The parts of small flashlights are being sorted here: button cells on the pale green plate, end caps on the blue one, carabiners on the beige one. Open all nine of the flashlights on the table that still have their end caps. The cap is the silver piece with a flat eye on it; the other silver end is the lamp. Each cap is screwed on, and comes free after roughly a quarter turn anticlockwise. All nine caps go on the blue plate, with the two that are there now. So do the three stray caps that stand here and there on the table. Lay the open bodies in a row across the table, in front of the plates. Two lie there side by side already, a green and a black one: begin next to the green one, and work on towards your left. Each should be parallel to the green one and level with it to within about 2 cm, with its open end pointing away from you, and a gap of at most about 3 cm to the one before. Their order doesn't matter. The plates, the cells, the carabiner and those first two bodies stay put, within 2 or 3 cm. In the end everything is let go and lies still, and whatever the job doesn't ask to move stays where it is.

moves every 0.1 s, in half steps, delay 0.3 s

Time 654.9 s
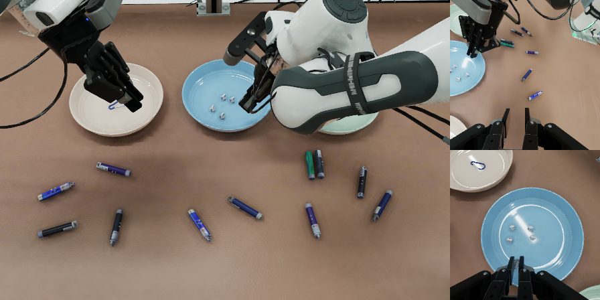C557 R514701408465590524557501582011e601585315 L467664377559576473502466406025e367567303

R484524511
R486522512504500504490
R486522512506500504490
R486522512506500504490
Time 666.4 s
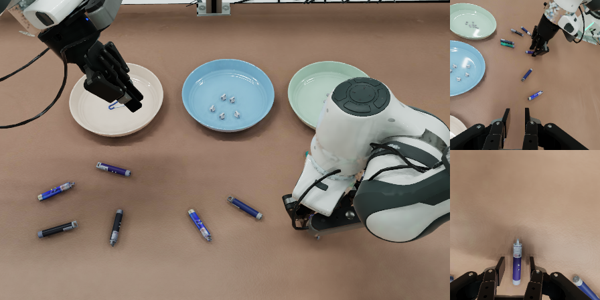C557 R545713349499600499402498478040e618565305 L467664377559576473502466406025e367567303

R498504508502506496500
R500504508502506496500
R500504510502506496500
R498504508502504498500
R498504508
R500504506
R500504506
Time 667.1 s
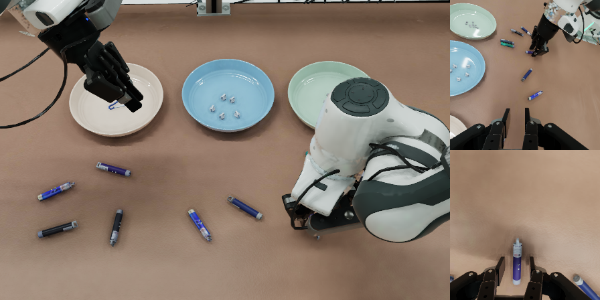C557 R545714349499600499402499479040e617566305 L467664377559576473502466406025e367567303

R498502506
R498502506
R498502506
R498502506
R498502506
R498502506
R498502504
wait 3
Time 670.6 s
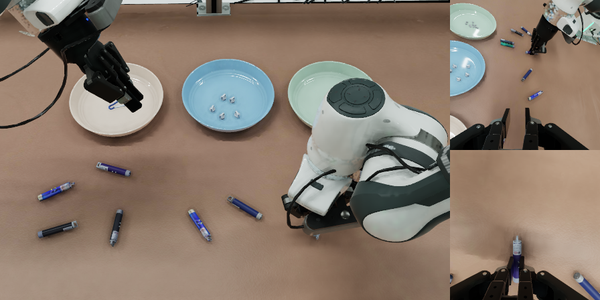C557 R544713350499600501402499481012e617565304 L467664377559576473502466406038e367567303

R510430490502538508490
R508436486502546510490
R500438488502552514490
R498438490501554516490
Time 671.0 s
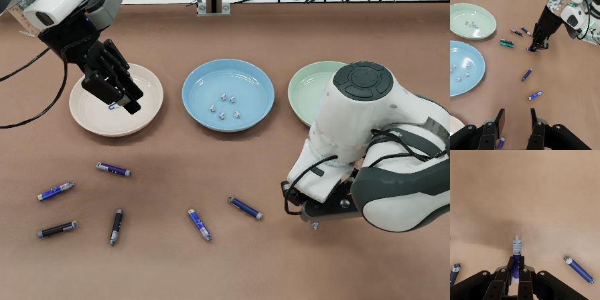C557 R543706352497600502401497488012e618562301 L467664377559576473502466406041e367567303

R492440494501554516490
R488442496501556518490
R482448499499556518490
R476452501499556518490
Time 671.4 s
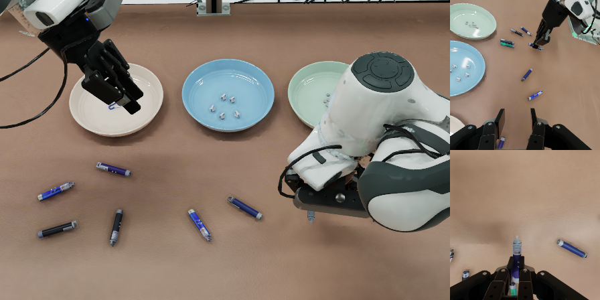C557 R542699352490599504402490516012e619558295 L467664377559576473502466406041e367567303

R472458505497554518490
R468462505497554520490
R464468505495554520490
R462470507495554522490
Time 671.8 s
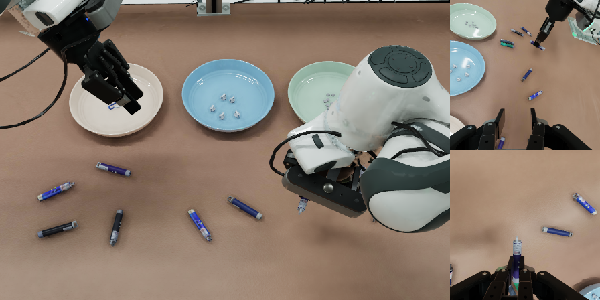C557 R539695353484598507410482540012e619556292 L467664377559576473502466406041e367567303

R462474509495554522490
R462476511493554522490
R462480511491554522490
R460484513491554522490
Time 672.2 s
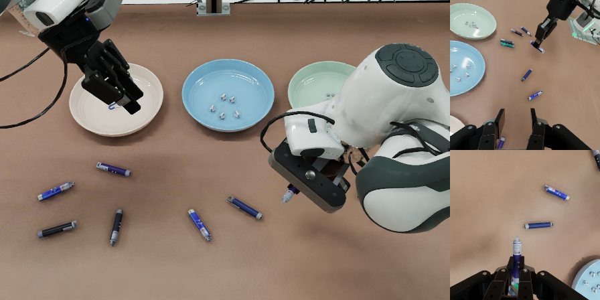C557 R533692355475596511428474565012e618555291 L467664377559576473502466406041e367567303

R457486515489554524490
R453490514487552526490
R451492514485552525490
R451494518485552525490
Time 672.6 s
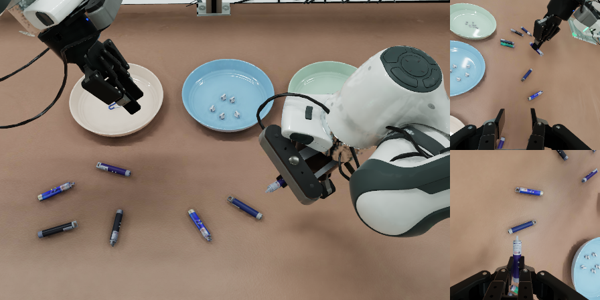C557 R529690357470594514448471580012e617556291 L467664377559576473502466406041e367567303

R449496520485552527490
R445496522483550527490
R443496524483550529490 L512504496504510492500
R443496526481550529490 L526506495511518484500
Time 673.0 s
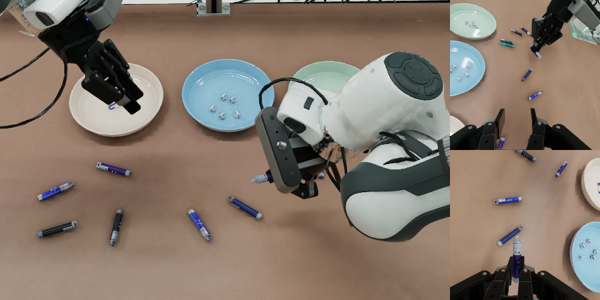C557 R524689358463591518474472592012e615557292 L467664377559576473502466406041e367567303

R443496526481550529490 L542510493515528475500
R443496526479548529490 L556514496519530469500
R441494524479548529490 L566518498521532465500
R441494524479546531490 L574520499523532463500
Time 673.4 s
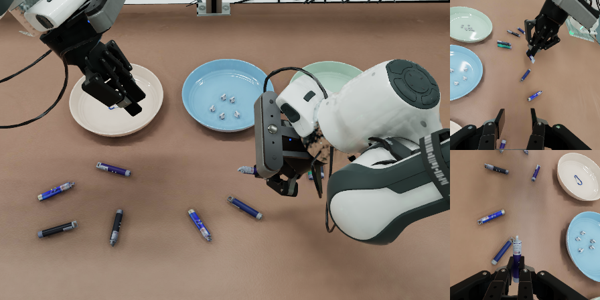C557 R518689360456588521501478597012e613559295 L469664376559575472495469405041e366568304

R443492522479544529490 L582528495523530463500
R445494520479540529490 L586536491523528463500
R457494517485528521490 L566530494517520473500
R470494513490518514490 L564536490513514480500
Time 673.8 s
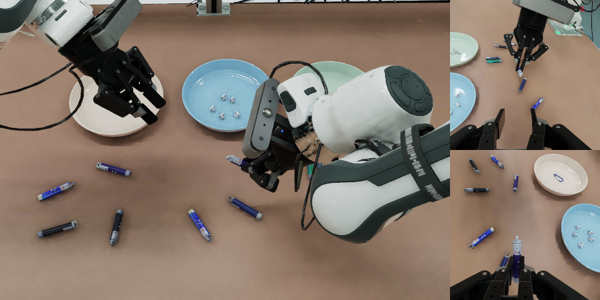C557 R512689363450584523526489596012e611562298 L477667374566569469474481405041e365574309

R482492511494510510490 L560536490511510484500
R486490510496508508490 L560534488510508488500
R486488508498506506490 L548526490508506492500
R488490508498506506490 L542524491506502494500
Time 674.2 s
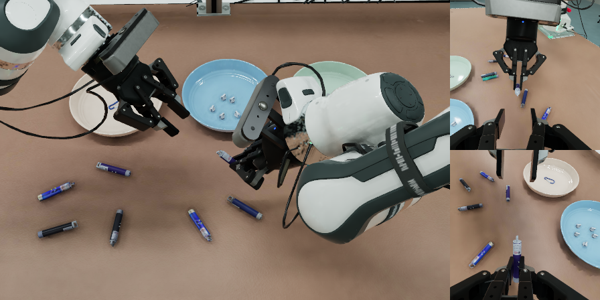C557 R508690364447581525539498592012e610565302 L487673372571561466461494408041e364582315

R488490506498504506490 L536522493
R488490506498504506490 L532522493
R488490506498504504490 L530520493
R488490506498504504490 L526518495
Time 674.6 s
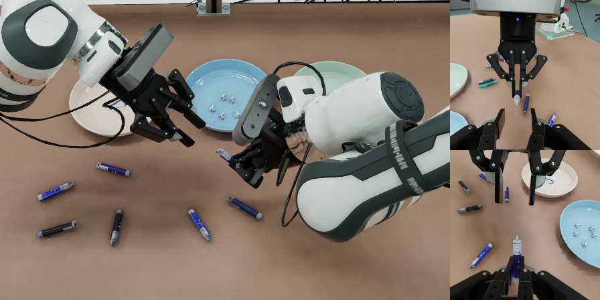C557 R508689365446581525539498592012e610565302 L492676370573559466459498409041e366586317

R488492506498504504490 L522518497
R488492506498504504490 L522518497
R488492506498504504490 L522520497
R488492506498504504490 L522522497
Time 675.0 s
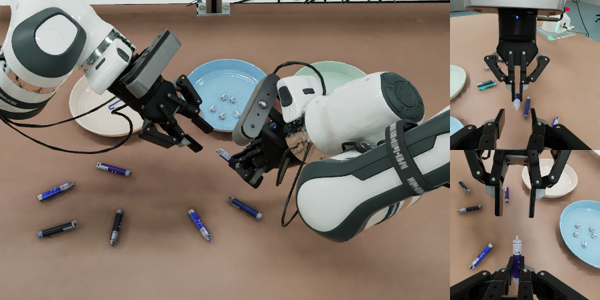C557 R508689365446581525539498592012e610565302 L496678368573559466459498409041e367587318

R488492506498504504490 L520520499
R488492506 L514518502
R490494504 L510514504
R494498502 L508512504
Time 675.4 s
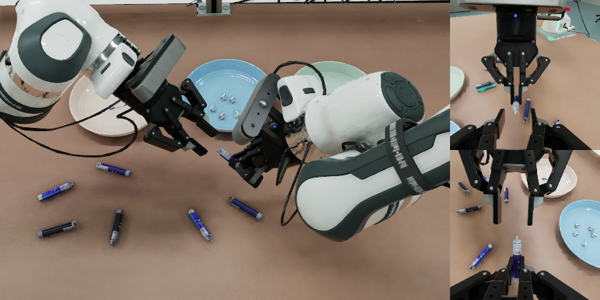C557 R508689365446581525540499591012e610565302 L497679368573559466459499409041e368588319

L508512504
L508512504
L508512502
L508512502
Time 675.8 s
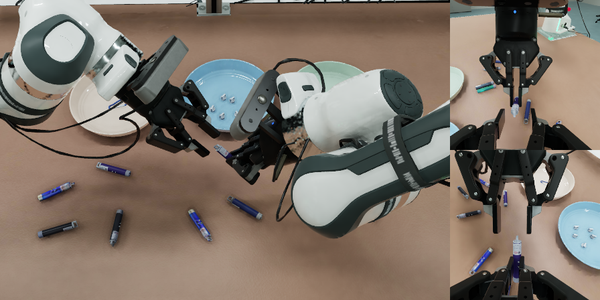C557 R507688365446580525542500591012e610565302 L498680367574558466459499409041e368589319

L506512502
L506512502
L506512502
L506512502
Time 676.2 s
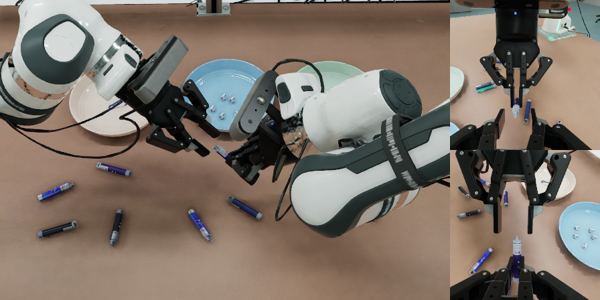C557 R506688365445580525541499591012e610565302 L498680368574558466459499409041e368589319

L510514502
L512512502
L510508502
L508504504
L504504504
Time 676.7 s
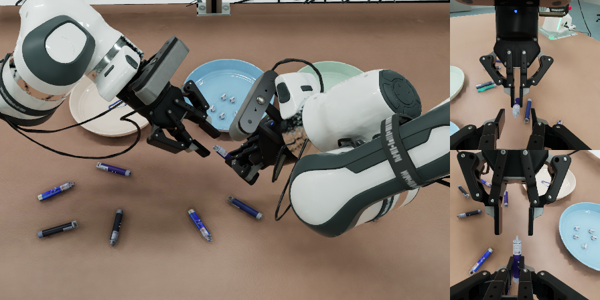C557 R506688366445580525541499591012e610566302 L499680368573559466459499409041e369589319

L502504504
L502504502
L502504502
L502504502
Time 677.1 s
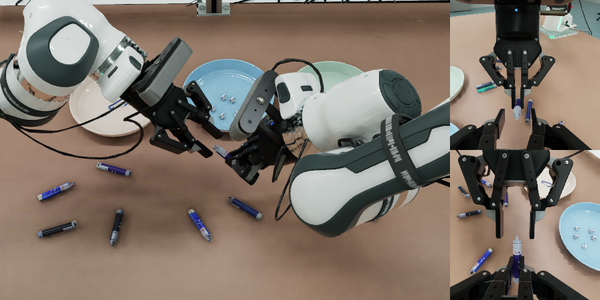C557 R506688366445580525541499591012e610566302 L499681368573559467459499409041e370589319

L502504502
hold
hold
hold
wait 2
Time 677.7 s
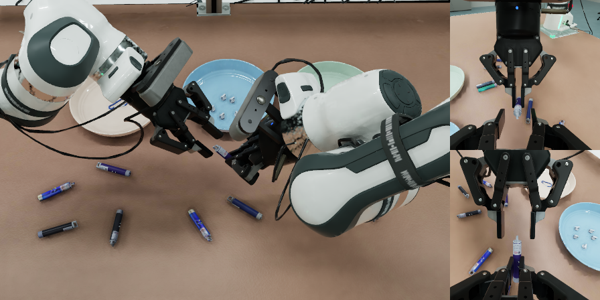C557 R506688366445580525541499591012e610566302 L499681368573559467459500409041e370589319

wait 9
L500500498500500502460
L500500498500500502460
L500500498500500502460
L500498498500500502475
L500498500500500502490
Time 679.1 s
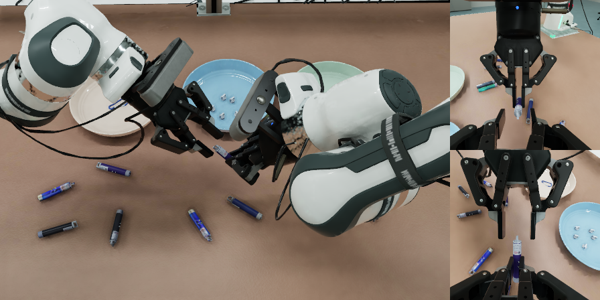C557 R506688366445580525541500591012e610566302 L500681368573560467459500409024e370589319

hold
hold
hold
hold
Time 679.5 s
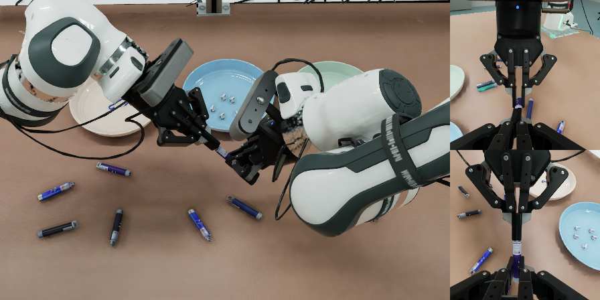C557 R506688366445580525541500591012e610566302 L500681368573560467459499409003e370589319

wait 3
L498498498467474515497
L496498498435448530497
L496496498411428539497
L496494500400418545497
L494494500398414546497
L494494500396414548497
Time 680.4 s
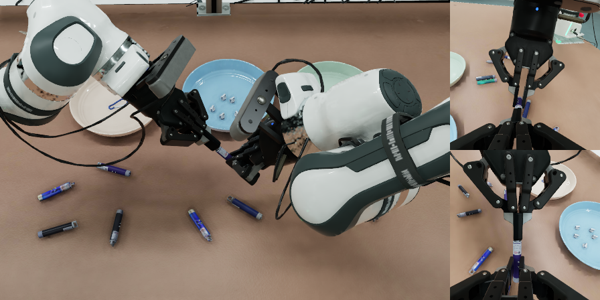C557 R507688365446580525541500591012e610566302 L500682368573560466474479406002e372589319

L494494500394412548497
L494492500394412546497
L494492500394410546497
L494492500392410544497
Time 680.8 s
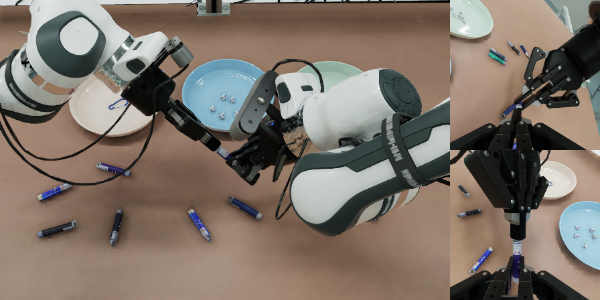C557 R507688365446580524541500591012e610566302 L500682368572561467530429436002e378584316

L494494500392410544497
L496494500392410544497
L498494498425436529497
L498496498457464515497
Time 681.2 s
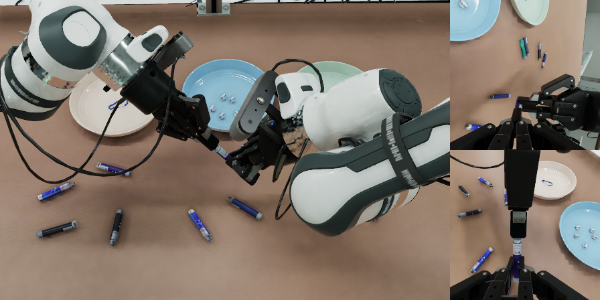C557 R507688365445580525541500591012e610566302 L499681368572561467566424502002e383582314

L498496498480482503497
L498496498488490500497
L498496498492492498497
L498496496494494498497
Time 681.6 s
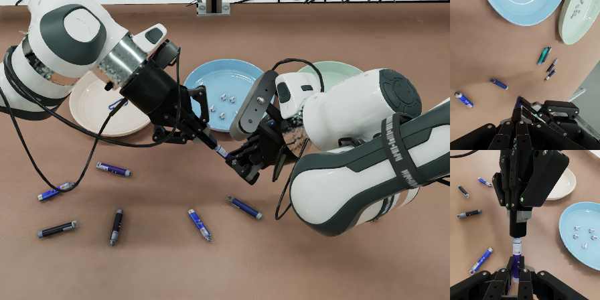C557 R507688366445580525541500591012e610566302 L499681368571562467570439538002e385581312

L498496496494494496497
L498496496494496496497
R502502498 L494492500494496496497
R504504496 L488488502494496498497
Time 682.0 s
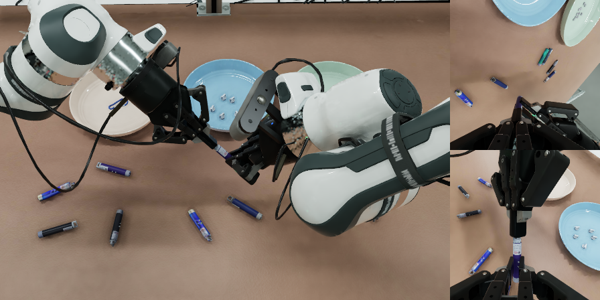C557 R506688366445580525541500591012e610566302 L499681369571562467570441540002e385580312

R508508494 L480482505494496498497
R512512492 L474476507494496498497
R516516491 L466472511496496496497
R522520489 L459468515496494496497
R546518506490510498490 L457464519502500494497
R567514520482518495490 L457464521508506490497
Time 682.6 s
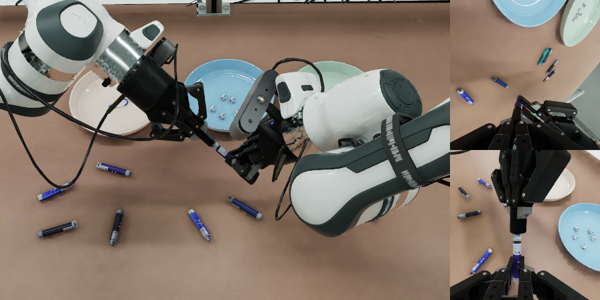C557 R506688366445580525541499591012e610566302 L498680369571562466570441540002e385580312

R581510533472530491490 L469474527520516487497
R585506533464538487490 L479486535531522483497
R577500529463542485490 L491500542537528483497
R565494526463544485490 L498508546539530483497
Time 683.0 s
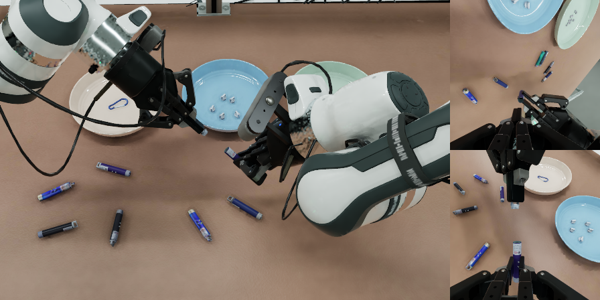C557 R512690367447581525545502589012e611565302 L493675373572562468570439538002e383578311

R553494522465546485490 L506516552541532483497
R547500520467548485490 L514522557543532483497
R545508520469550483490 L520526561543532483497
R545516520469548481490 L524528565543532485497
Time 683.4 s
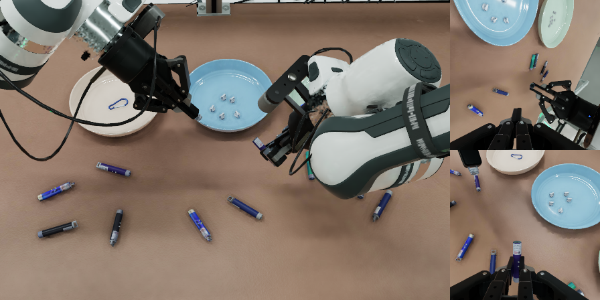C557 R524691372458588520561512578012e612561298 L491673380571564471569430516002e382578311

R543522520471548479490 L526528571544530488497
R545526522473548477490 L525530575546528488497
R543532524475548475490 L525532579548526490497
R539540523477548473490 L525536579548526492497
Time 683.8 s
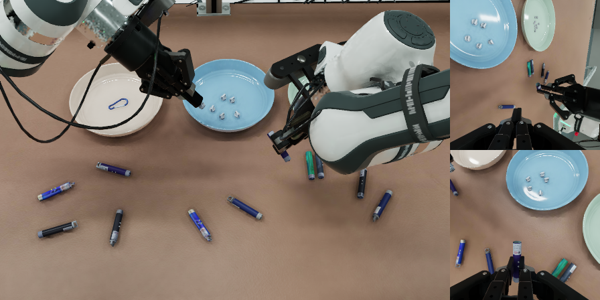C557 R530691374469594513581519556012e608560293 L493674388570567474565426484002e384584315

R533548523479548471490 L525542583550524496497
R527558525481550471490 L525546585550524498497
R523562525483548469490 L525558585550520502497
R521564525485548469490 L525568583550518506497
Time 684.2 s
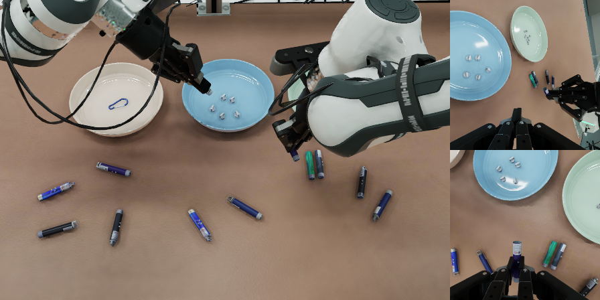C557 R534691375479598508592517536012e605560292 L496676397569570481560431461002e387589317

R521570527489538472490 L522586571550514510497
R519576527493530476490 L518600559550512512497
R521566527497518480490 L511582540536508509497
R523568525499510484490 L503582526530504509497
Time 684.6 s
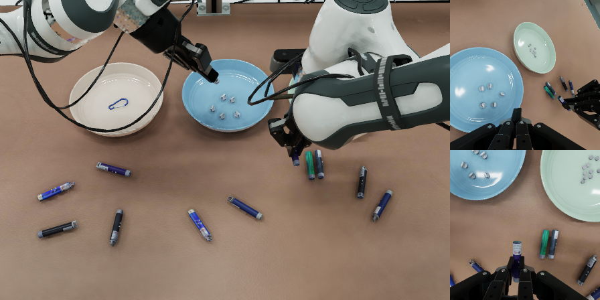C557 R536696375490600501599509512012e600564294 L499682409565576493557446438002e393596319

R523566523500506486490 L493578518526502509497
R523558521500504488490 L490568514522500509497
R519554523502504488490 L486568504512502506497
R517548525504504490490 L486564500506502504497
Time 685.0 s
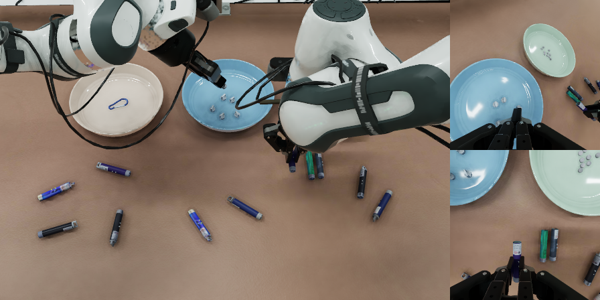C557 R536704375495600499600505503012e596569297 L502694415560580508558464427002e399601319

R517544525504504490490 L484558499
R517542523504504490490 L484554501
R517538523504504490490 L486546502
R517536523504502490490 L488542502
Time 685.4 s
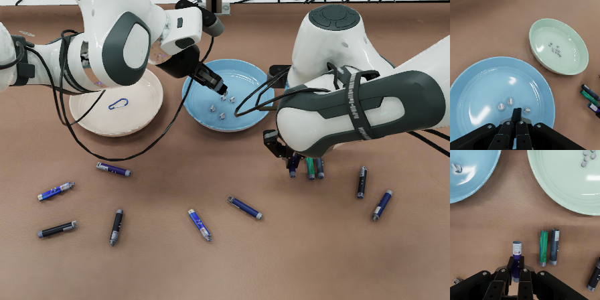C557 R536707375496600498600504503012e595571299 L503700415558581512559469425002e401604319

R517536523504502492490 L490540504
R517536523504502492490 L490540504
R517538523504502492490 L490542504
R517536521504502490490 L492538506
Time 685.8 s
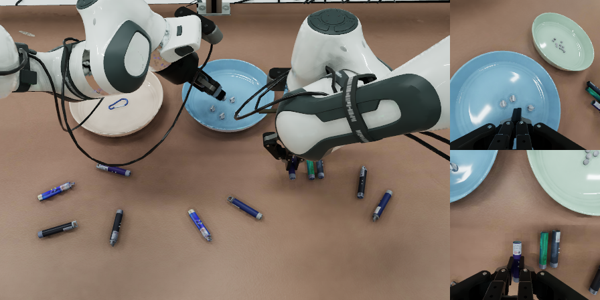C557 R536709375496600498600504502012e594572299 L502704415557581512559470425002e401606319

R517534521504502490490 L492532506
R517530521504502492490 L494528506
R515528523504502492490 L494524508
R515528521504502492490 L494522508
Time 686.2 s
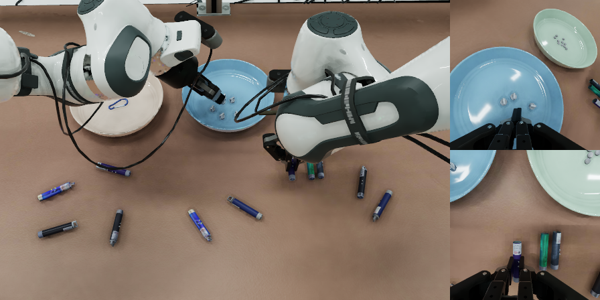C557 R536710375496600498600504502012e594572300 L502706414557581512559470425002e401607319

R517528521504502490490 L494522508
R517528521504502490490 L494524506
R517528521502502490490 L492524506
R517528521502502490490 L494522506
R517528521502502490490 L494518506
R517528519502502490490 L494514506
